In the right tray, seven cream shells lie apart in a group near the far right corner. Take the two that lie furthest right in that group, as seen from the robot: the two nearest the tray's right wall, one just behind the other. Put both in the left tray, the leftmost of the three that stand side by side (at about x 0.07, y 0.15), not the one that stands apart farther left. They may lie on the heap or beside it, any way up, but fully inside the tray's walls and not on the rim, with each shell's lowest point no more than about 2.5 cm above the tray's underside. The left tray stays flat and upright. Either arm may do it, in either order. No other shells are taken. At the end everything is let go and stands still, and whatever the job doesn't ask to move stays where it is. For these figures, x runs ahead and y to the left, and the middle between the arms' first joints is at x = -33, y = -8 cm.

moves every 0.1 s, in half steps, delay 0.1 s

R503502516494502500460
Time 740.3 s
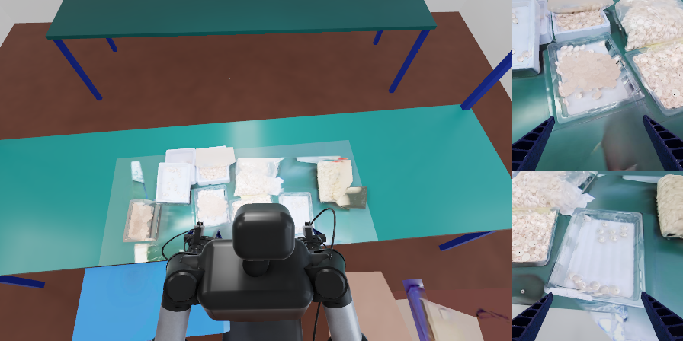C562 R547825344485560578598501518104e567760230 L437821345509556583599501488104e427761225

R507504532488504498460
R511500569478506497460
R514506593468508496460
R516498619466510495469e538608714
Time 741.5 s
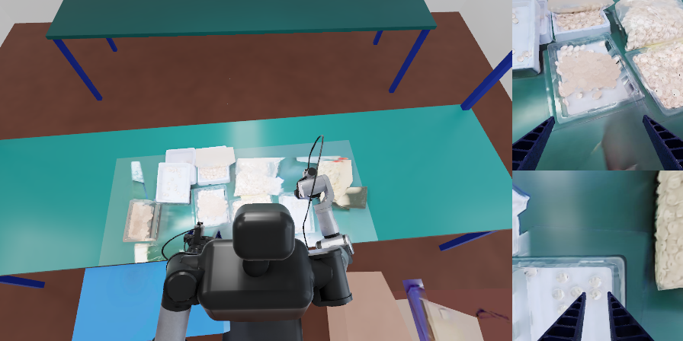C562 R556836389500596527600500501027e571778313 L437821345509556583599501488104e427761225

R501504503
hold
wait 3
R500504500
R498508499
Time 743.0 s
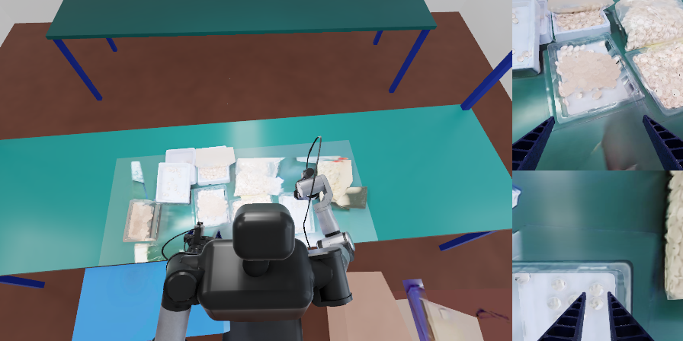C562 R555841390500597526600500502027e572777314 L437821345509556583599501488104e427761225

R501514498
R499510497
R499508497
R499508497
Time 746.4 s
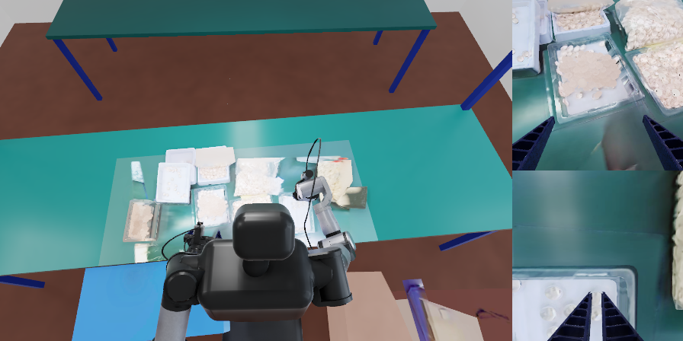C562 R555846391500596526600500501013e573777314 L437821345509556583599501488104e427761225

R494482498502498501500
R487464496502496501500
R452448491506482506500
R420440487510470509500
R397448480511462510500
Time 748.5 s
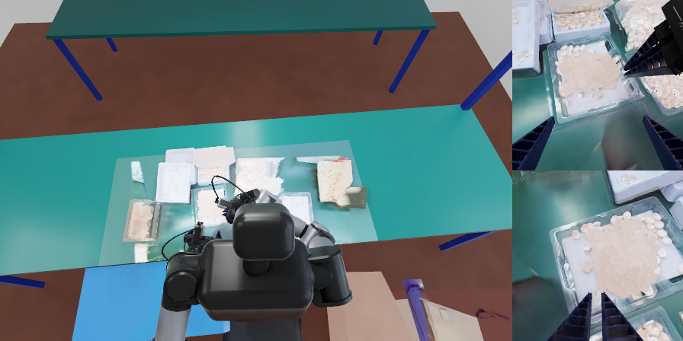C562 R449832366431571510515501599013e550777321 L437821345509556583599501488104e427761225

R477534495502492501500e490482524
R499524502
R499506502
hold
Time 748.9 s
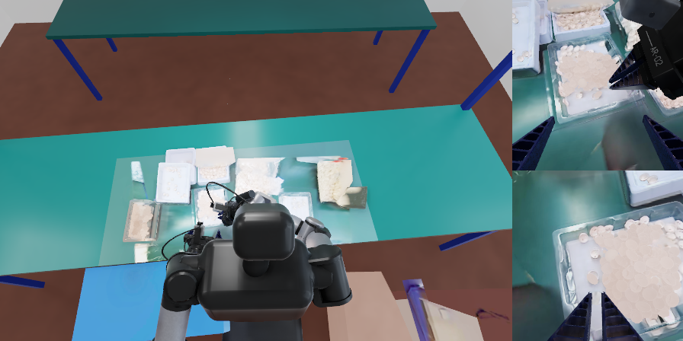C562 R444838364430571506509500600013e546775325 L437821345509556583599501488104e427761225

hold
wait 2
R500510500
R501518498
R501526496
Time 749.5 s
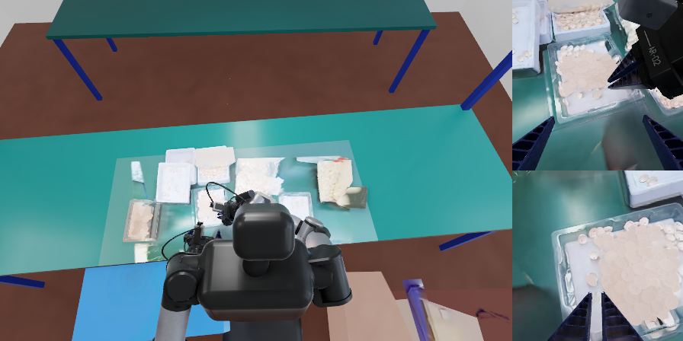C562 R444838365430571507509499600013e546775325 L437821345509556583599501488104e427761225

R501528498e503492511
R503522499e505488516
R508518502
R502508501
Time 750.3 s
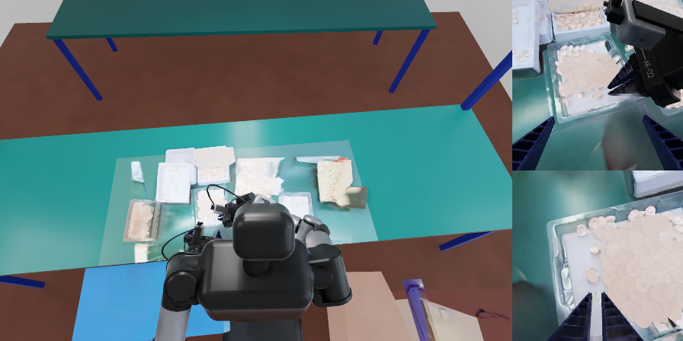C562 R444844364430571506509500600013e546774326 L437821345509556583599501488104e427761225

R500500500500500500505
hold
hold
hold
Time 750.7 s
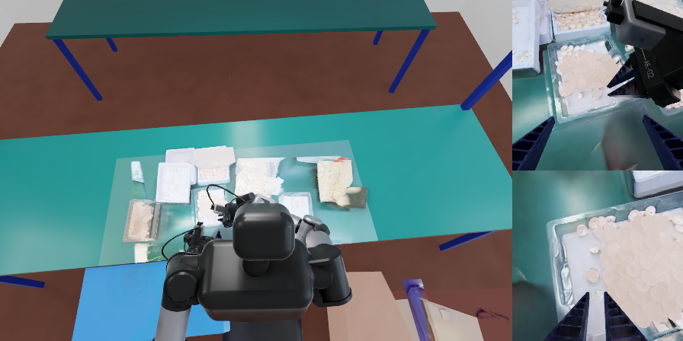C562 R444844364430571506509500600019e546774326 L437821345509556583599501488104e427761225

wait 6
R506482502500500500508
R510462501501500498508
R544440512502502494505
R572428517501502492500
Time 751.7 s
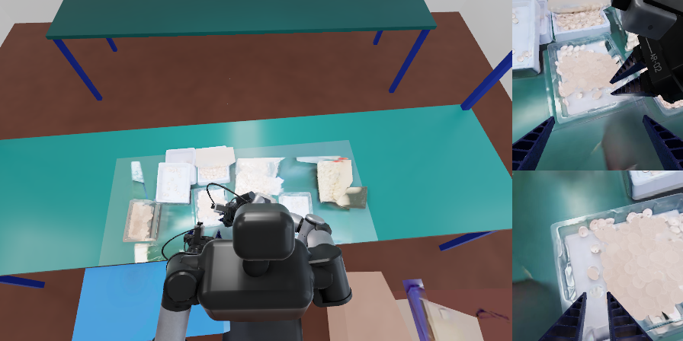C562 R447839364431572506509500600026e550772327 L437821345509556583599501488104e427761225

R600438524500502487500e582466526
R608450522500502487500e582464520
R618466525500502485500
R619474523499504485500
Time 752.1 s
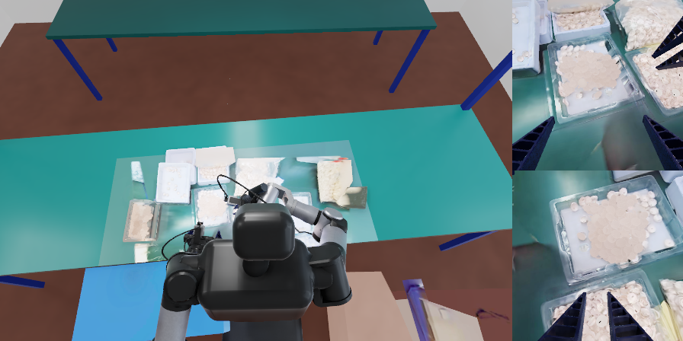C562 R468828368438578507511500599026e566766331 L437821345509556583599501488104e427761225

R621482522499504485500
R623488523499504485500
R623496523497504482500
R624500525499504483500
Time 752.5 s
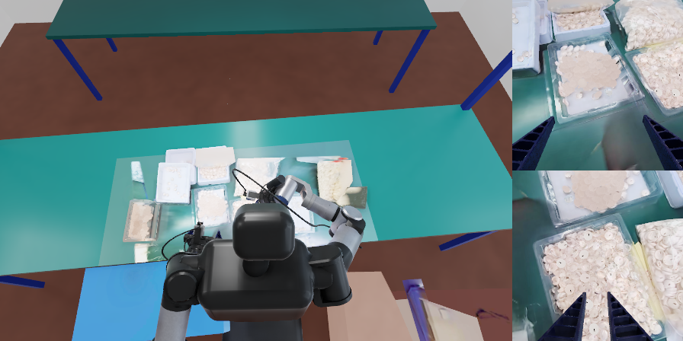C562 R494825373448585507514501599026e580759331 L437821345509556583599501488104e427761225

R622504525499504485500e548480480
R625508523497504484500e543482478
R625514523497506482500
R626518526499506483500
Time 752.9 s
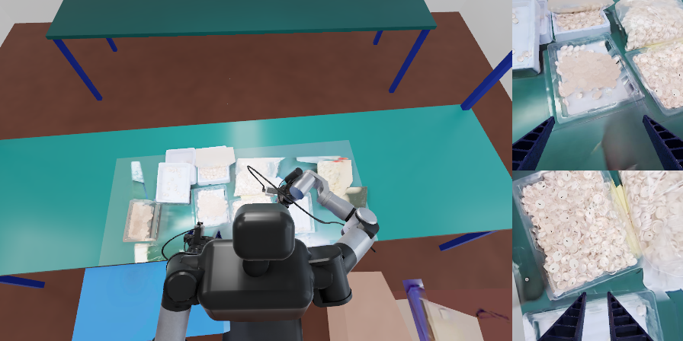C562 R520826378459591506516500599026e590754327 L437821345509556583599501488104e427761225

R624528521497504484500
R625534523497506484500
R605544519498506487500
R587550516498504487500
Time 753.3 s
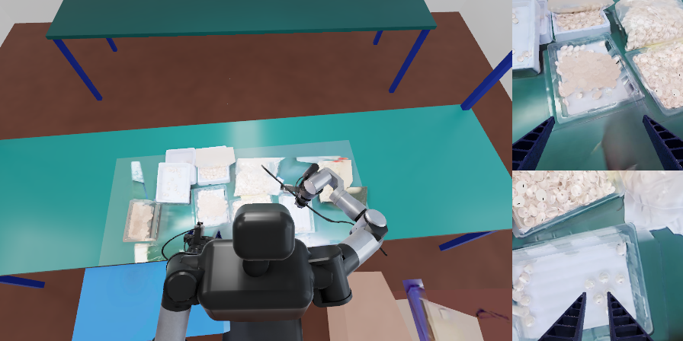C562 R544832383470595506518500598026e596751325 L437821345509556583599501488104e427761225

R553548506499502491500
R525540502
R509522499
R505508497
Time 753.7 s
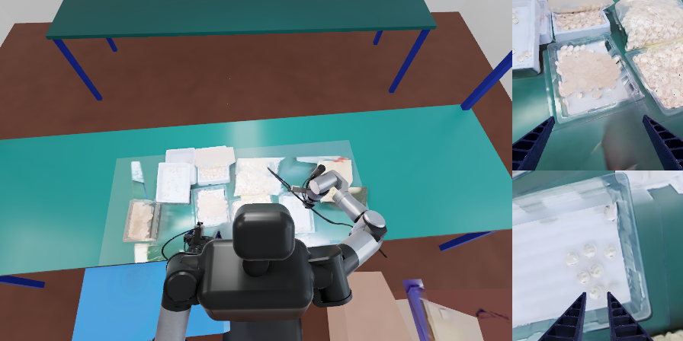C562 R554841384474596506520499598026e595752324 L437821345509556583599501488104e427761225

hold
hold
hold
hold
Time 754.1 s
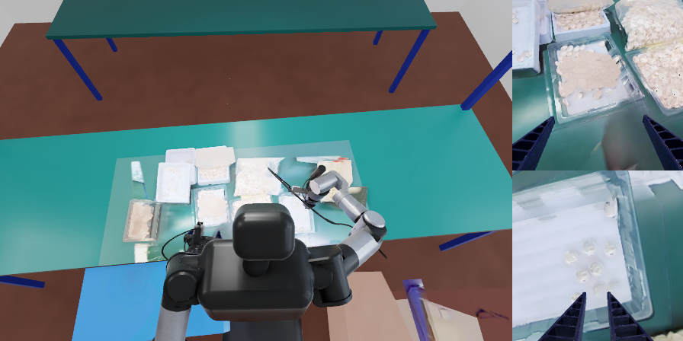C562 R554841384474596506520499598026e596752323 L437821345509556583599501488104e427761225

R505502485
R510504470500502500500
R515504467
R512502470500502500500
R507500485
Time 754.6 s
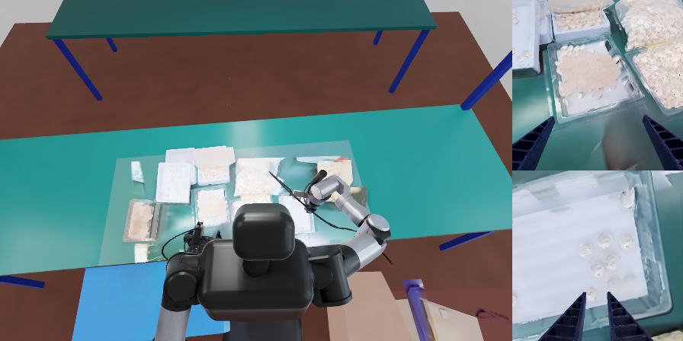C562 R556842378474597506521499598026e599752320 L437821345509556583599501488104e427761225

R503498497
R501498503
R503498503
R503498503
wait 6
R500504500
R500510500
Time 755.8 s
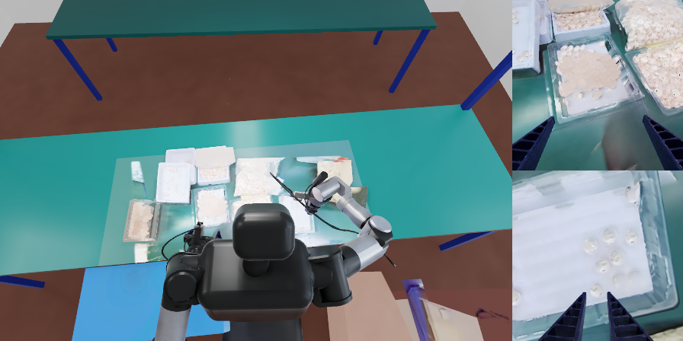C562 R556842377475597506521499598026e600752319 L437821345509556583599501488104e427761225

R498514499
R497516497
R497514495
R497512495
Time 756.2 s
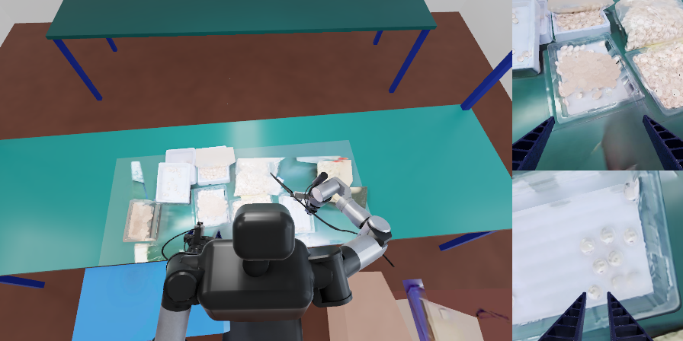C562 R557844378475596507522499598026e599753319 L437821345509556583599501488104e427761225

R497508497
R497506497
R499504497
R499502497
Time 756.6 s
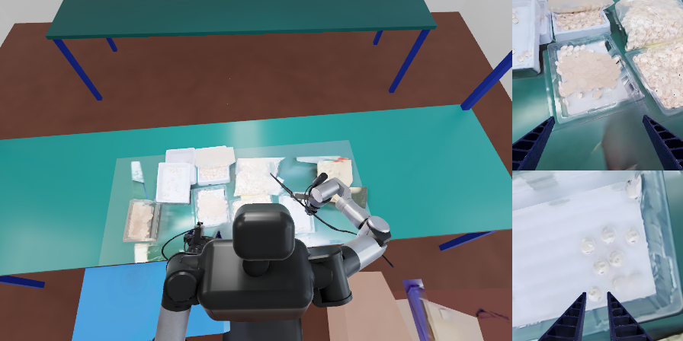C562 R556845378475597506521499598026e599753319 L437821345509556583599501488104e427761225

R497502497
R497502497
R497502497
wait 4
R500500500500500500495
R500500500500500500495
R500500500500500500495
R500500500500500500495
R500500500500500500495
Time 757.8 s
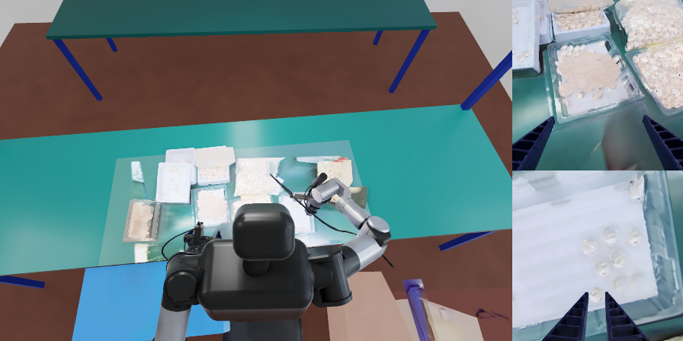C562 R556845377475597506521499598021e599753319 L437821345509556583599501488104e427761225

R500500500500500500495
R500500500500500500495
R500500500500500500495
R500500500500500500495
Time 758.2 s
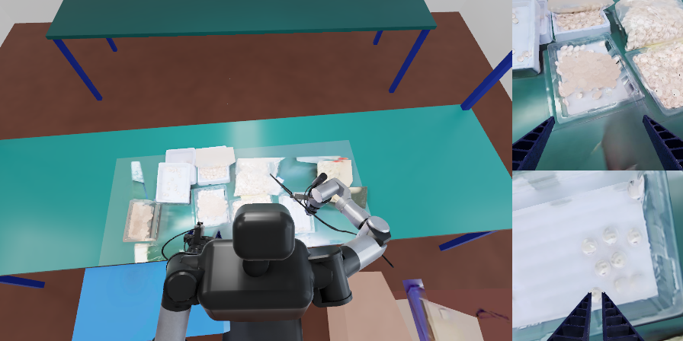C562 R556845377475597506521499598014e599753319 L437821345509556583599501488104e427761225

R500500500500500500495
R500500500500500500495
R500500500500500500495
R500500500500500500508
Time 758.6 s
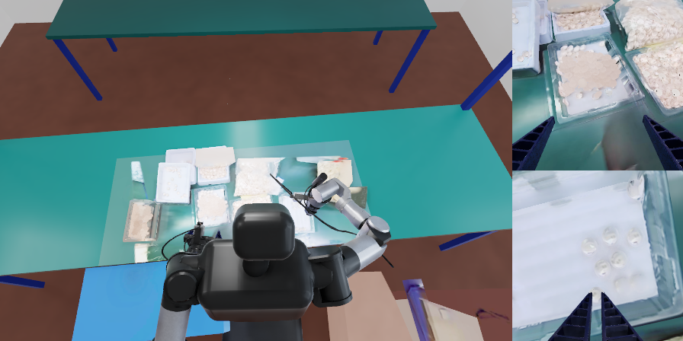C562 R556845377475597506521499598013e599753319 L437821345509556583599501488104e427761225

hold
hold
hold
R492480499
R485460500
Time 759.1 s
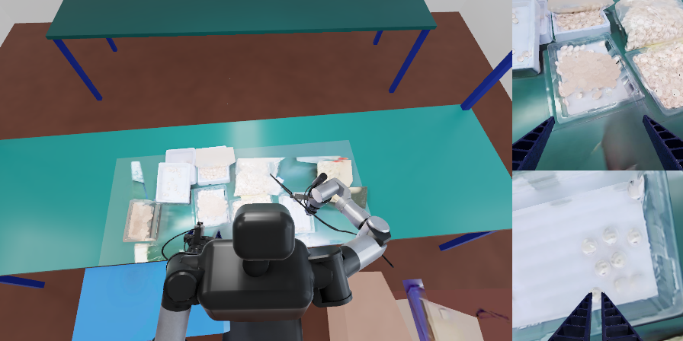C562 R556845377475597506521500598013e599753319 L437821345509556583599501488104e427761225

R448442498501498509500
R411436495504498514500
R387446491503496516500
R375456489503494518500
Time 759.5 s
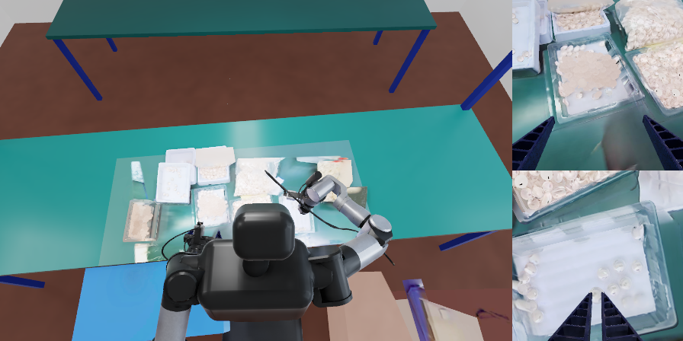C562 R546836376470595506521500598013e600751319 L437821345509556583599501488104e427761225

R371468488503494518500
R372476486505494518500
R371484484503496518500e450542513
R370488485503496518500e441546513
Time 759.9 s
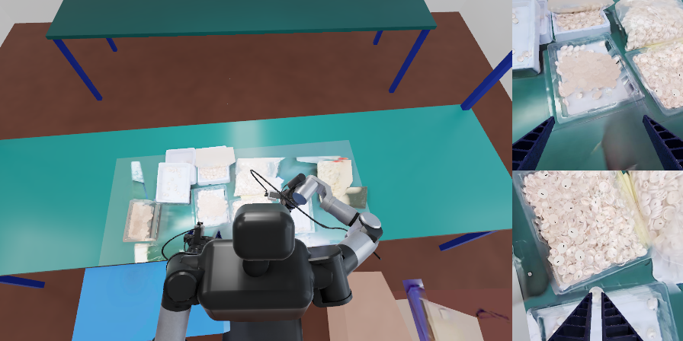C562 R516829373456590507517500599013e591757324 L437821345509556583599501488104e427761225

R370490487502496520500
R372496486503496518500
R374504487503496518500
R375506485503496518500
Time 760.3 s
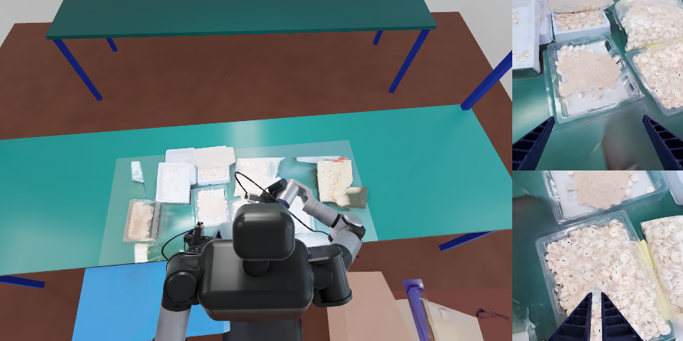C562 R491827370445583507514500599013e579765326 L437821345509556583599501488104e427761225

R377514485501496515500
R375518485501496517500
R392530488501496515500
R408538491503498511500
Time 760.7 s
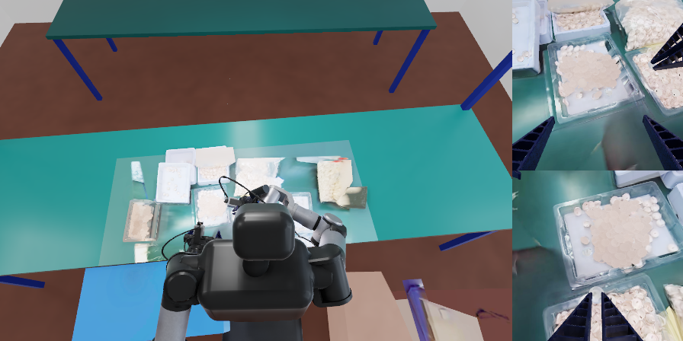C562 R461830366433574507510500600013e562772327 L437821345509556583599501488104e427761225

R445540495500500506500
R474536496
R495522503
R500508500
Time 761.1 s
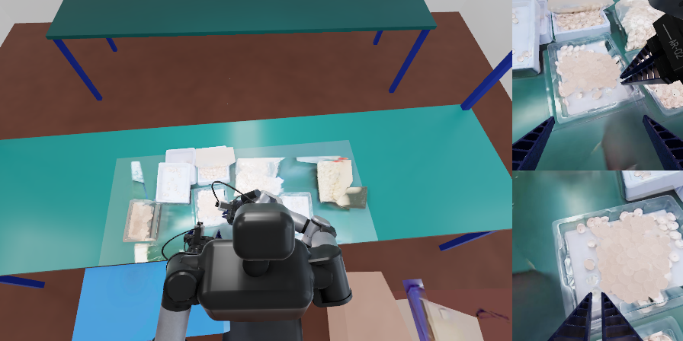C562 R450836365430571507509499600013e553774325 L437821345509556583599501488104e427761225

hold
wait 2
R501510503
R501518503
R501524498
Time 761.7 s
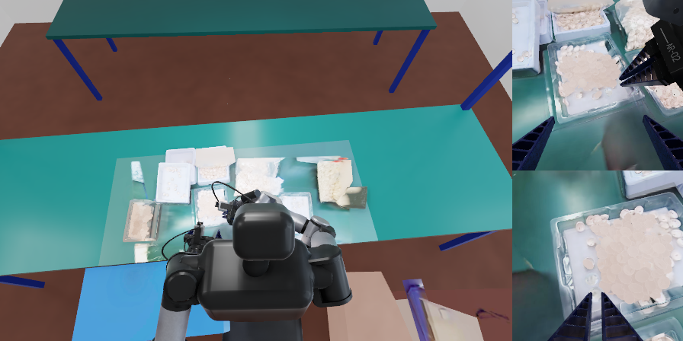C562 R450838365430571507509500600013e552774325 L437821345509556583599501488104e427761225

R501528498
R501522498e501492509
R501516498e505490512
R503508503
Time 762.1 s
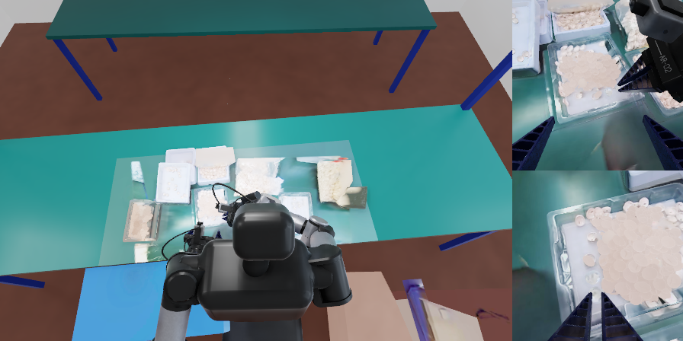C562 R450843365429570506509500600013e551774325 L437821345509556583599501488104e427761225

R504504501
hold
hold
R501500503502500501514
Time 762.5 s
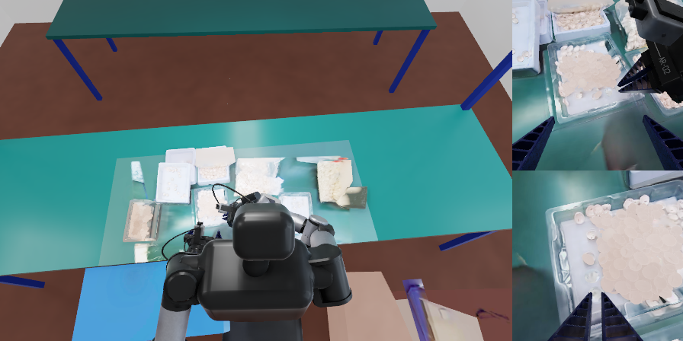C562 R450844365430571506509500600013e551774326 L437821345509556583599501488104e427761225

R501500503502500501506
hold
hold
hold
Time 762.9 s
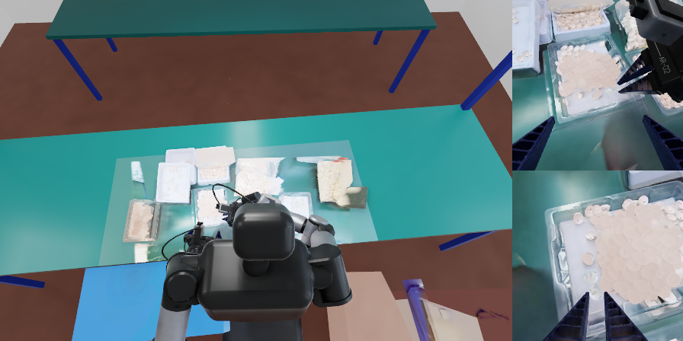C562 R450843365429571507509499600019e552774326 L437821345509556583599501488104e427761225

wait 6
R506480500
R513460498
R532440498
R551428498
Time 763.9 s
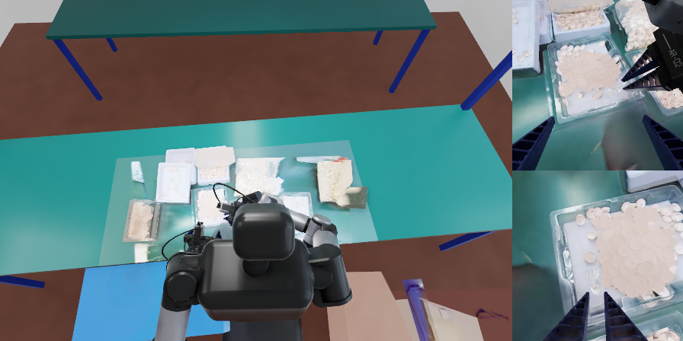C562 R453838365430571507509499600019e556773327 L437821345509556583599501488104e427761225

R545446498
R529464495
R516484497
R504494501
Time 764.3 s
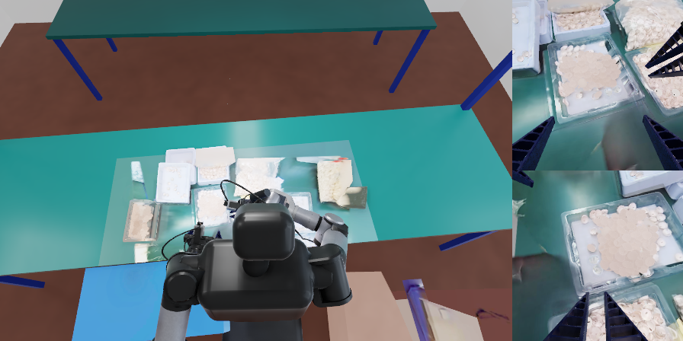C562 R461829364430571507509499600019e565771327 L437821345509556583599501488104e427761225

hold
hold
hold
hold
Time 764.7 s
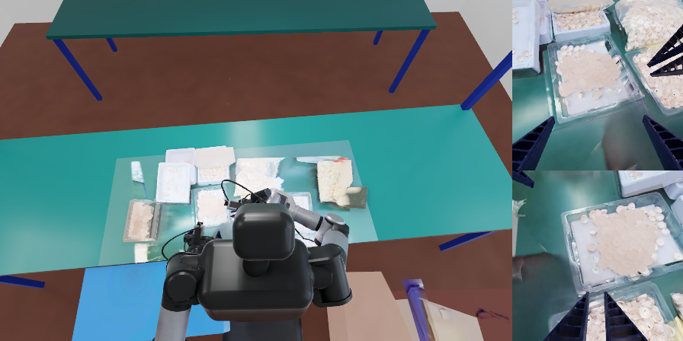C562 R461829364430571507509499600019e566771327 L437821345509556583599501488104e427761225

hold
hold
hold
hold
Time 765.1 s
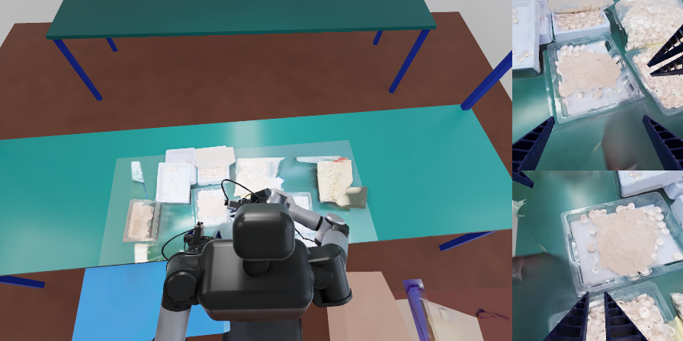C562 R461829364430571507509499600019e566771327 L437821345509556583599501488104e427761225

hold
hold
hold
hold
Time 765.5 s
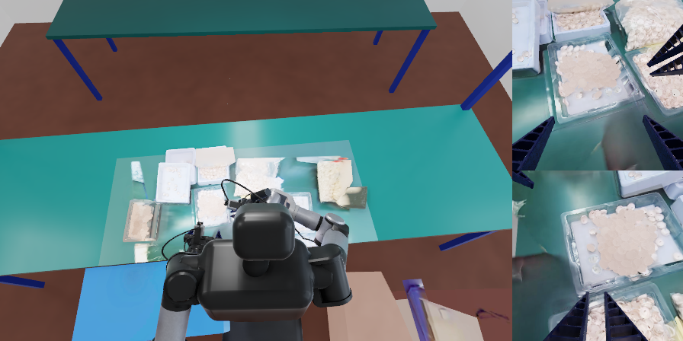C562 R461829364429571507509499600019e566771327 L437821345509556583599501488104e427761225

done
